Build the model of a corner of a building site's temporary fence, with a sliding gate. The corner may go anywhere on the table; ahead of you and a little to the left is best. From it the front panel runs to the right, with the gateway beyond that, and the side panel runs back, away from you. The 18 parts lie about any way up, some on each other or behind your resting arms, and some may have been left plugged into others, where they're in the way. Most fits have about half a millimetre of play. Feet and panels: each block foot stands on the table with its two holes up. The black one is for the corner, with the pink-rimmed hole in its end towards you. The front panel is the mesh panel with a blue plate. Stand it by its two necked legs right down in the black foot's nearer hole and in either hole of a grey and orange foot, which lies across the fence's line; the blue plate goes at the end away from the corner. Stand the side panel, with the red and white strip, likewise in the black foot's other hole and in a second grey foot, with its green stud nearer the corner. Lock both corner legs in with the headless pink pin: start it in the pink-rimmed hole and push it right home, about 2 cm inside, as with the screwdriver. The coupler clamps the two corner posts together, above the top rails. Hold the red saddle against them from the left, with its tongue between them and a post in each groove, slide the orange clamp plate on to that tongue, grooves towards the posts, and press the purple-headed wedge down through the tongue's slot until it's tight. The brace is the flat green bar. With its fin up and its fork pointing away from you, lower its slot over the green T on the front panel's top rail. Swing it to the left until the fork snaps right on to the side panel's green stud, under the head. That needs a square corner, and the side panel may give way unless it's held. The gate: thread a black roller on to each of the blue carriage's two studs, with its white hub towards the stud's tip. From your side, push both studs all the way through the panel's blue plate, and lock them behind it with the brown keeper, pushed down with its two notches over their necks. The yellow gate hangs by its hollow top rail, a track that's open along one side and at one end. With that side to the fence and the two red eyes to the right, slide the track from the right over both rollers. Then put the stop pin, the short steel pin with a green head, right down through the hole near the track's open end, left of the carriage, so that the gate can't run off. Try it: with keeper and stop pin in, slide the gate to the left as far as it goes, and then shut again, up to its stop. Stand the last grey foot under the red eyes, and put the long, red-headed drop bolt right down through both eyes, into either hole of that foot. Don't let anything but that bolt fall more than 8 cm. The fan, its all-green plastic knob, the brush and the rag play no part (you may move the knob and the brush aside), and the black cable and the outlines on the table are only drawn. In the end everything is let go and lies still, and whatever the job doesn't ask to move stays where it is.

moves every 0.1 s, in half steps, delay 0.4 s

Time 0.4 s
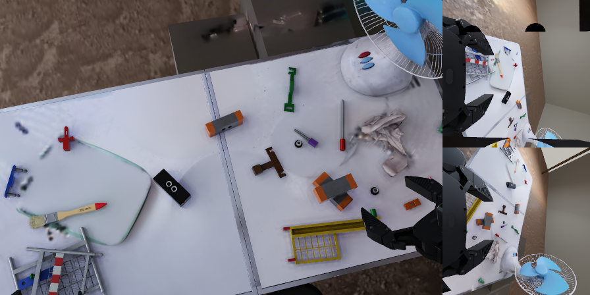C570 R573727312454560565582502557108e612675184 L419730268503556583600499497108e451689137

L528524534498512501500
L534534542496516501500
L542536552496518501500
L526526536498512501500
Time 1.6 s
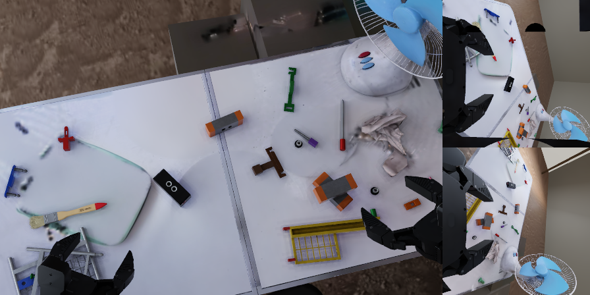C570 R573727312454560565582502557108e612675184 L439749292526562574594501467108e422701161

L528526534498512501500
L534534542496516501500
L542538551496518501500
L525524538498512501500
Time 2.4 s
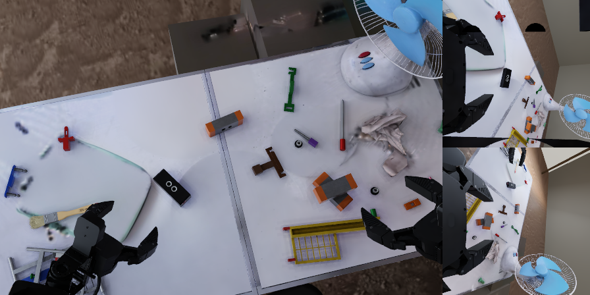C570 R573727312454560565582502557108e612675184 L452761308538567564586501448108e415708184

L523520531498510501500
L521520528498510501500
L521518528498508499500
L517514521500506500500
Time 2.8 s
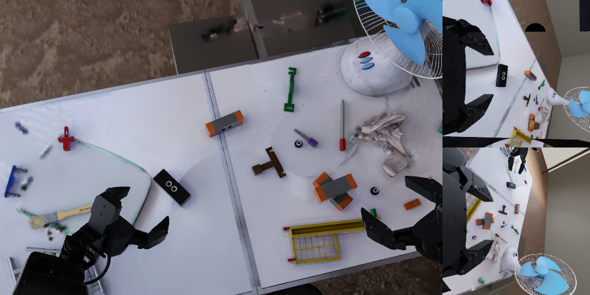C570 R573727312454560565582502557108e612675184 L458767316543569558580501440108e416711196

L514512516499506502500
L511510513498506501500
L509508513
L508506510500504500500
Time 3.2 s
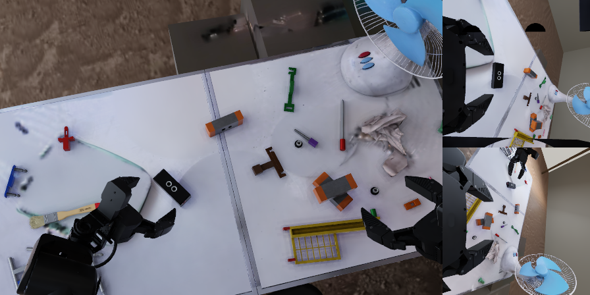C570 R573727312454560565582502557108e612675184 L462770321546570555576500435108e417712204

L509506506
L506506508
L508506508500504500500
L507504506
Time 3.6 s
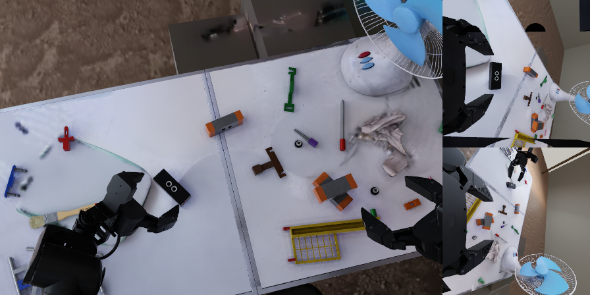C570 R573727312454560565582502557108e612675184 L464772324547571552574500433108e418712208

L503502505
hold
hold
hold
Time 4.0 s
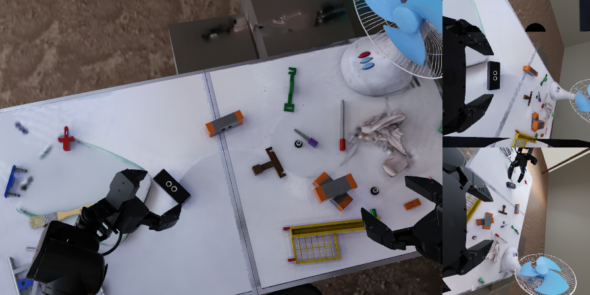C570 R573727312454560565582502557108e612675184 L465773325548571552573500431108e419712210

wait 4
L511510507
L518518511
L520520511
L510514509
L508512508
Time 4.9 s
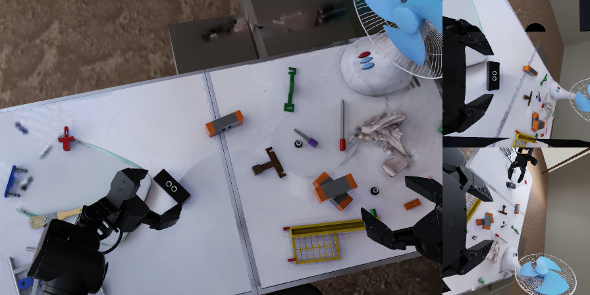C570 R573727312454560565582502557108e612675184 L466774326549571551572500431108e419713211

L506512508
L507510506
L505508505
L504506507
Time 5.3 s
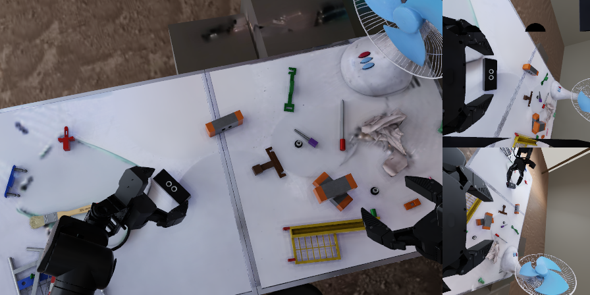C570 R573727312454560565582502557108e612675184 L469777328549571551572500431108e422714213

L504508507
L502508507
L503508505
L501504502500500500460
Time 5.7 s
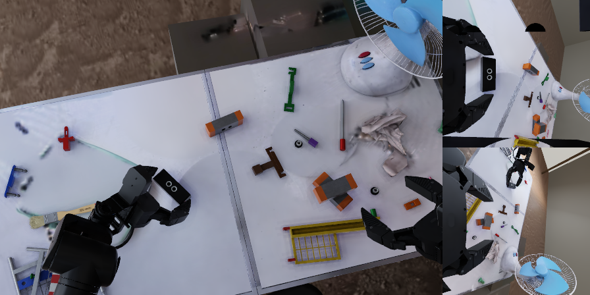C570 R573727312454560565582502557108e612675184 L471779329549571551572500431108e423714215

L499500502500500500460
L498500501500500500460
L498500499500500500460
L500500500500500500460
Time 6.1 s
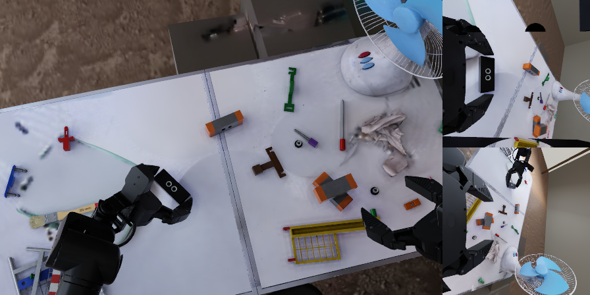C570 R573727312454560565582502557108e612675184 L471780330549571551572500431106e424714216

L500500500500500500460
hold
hold
hold
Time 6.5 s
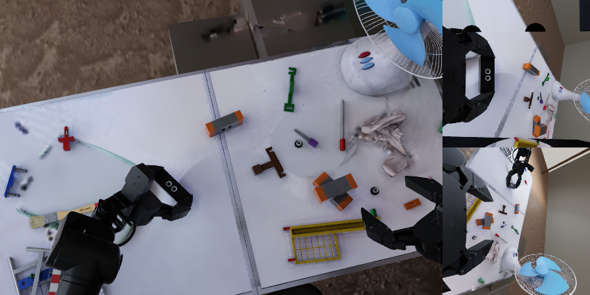C570 R573727312454560565582502557108e612675184 L471780330549571551572500431096e424714216

hold
L498478499
L498456499
L486456496502512501490
L474470489502522501490
L455490484500526500490
L450498478500530500490
L447504480501530502490
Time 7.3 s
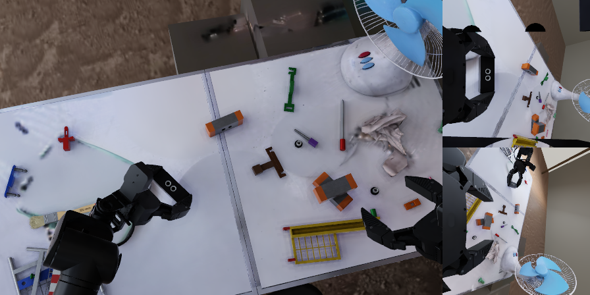C570 R573727312454560565582502557108e612675184 L471776329550571550571499429096e423713216

L454504486501524502490
L466502489500520500490
L479500494500510500490
L482500497502508501490
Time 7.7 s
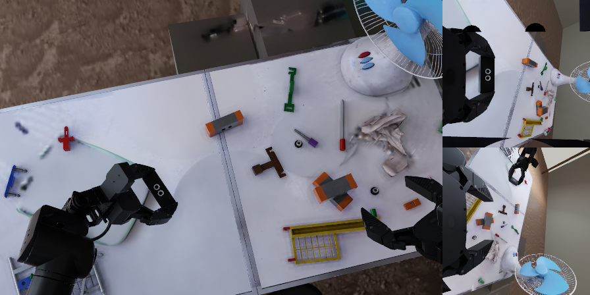C570 R573727312454560565582502557108e612675184 L464774325560571538555499416096e416709218

L485498494502510501490
L481500495500510500490
L484498498500508500490
L488498499500506500490
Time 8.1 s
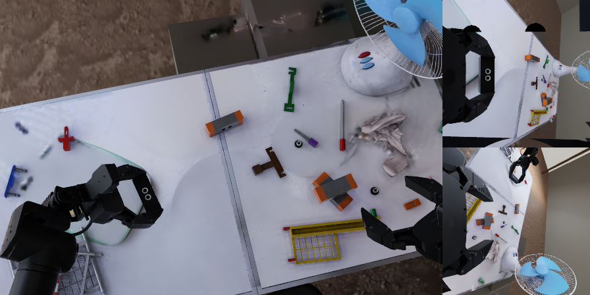C570 R573727312454560565582502557108e612675184 L459775322564571531544500410096e414706221

L492496498500506500490
L490498497502506501490
L490498497502508501490
L494498498
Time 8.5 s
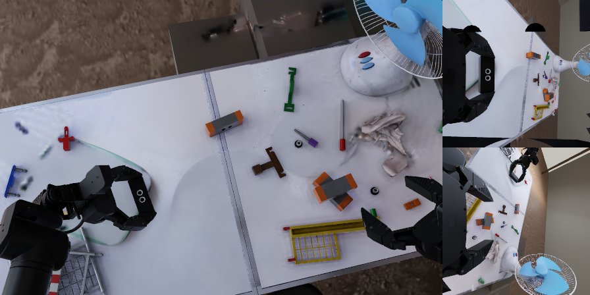C570 R573727312454560565582502557108e612675184 L456775320566571526538500407096e413705223

L497496503
L501496504
L501496502
L501496502
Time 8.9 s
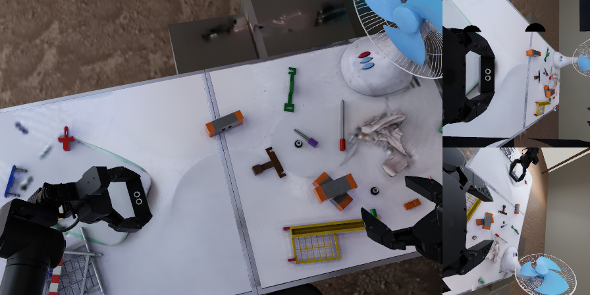C570 R573727312454560565582502557108e612675184 L454775319566571523533500406096e413704225

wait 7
L499506502
L500514500
L498518499
L498516499
L498516499498498501490
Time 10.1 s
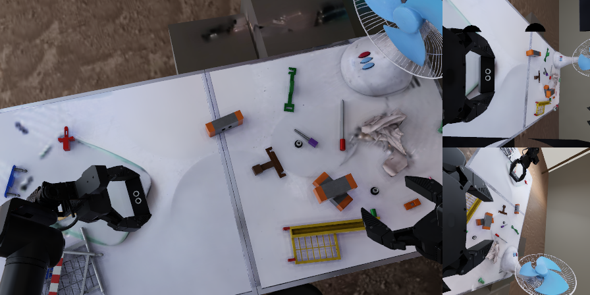C570 R573727312454560565582502557108e612675184 L454775320567571523533500406096e413704226

L498516499
L498516499
L498512499
L500508500
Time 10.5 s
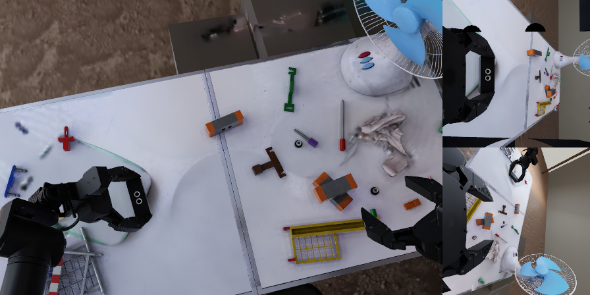C570 R573727312454560565582502557108e612675184 L454777320567571523533500405096e414704227

L500504500
hold
L498504499
L498504499
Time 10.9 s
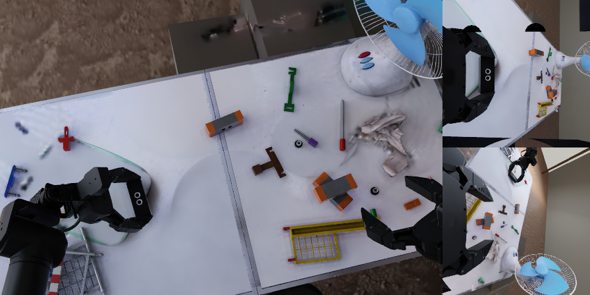C570 R573727312454560565582502557108e612675184 L454779320566571523533500406096e415705227

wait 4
L500502500500500500514
L500500500500500500512
L500500500500500500511
L501502498500500500506
hold
hold
